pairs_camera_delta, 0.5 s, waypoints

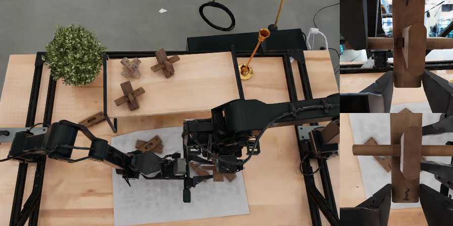R 130 107 772, -2 43 90, -100 0 -3, 28. L 123 162 799, 100 -2 -9, -1 95 -32, 28. Camera 926, 1 -35 -94

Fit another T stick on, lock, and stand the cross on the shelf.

R: position x=-1 y=+9 z=-3 rotation rx=-0.1 ry=-0.4 rz=+0.4 grip=-28 | L: position x=+0 y=+0 z=+0 grip=-28
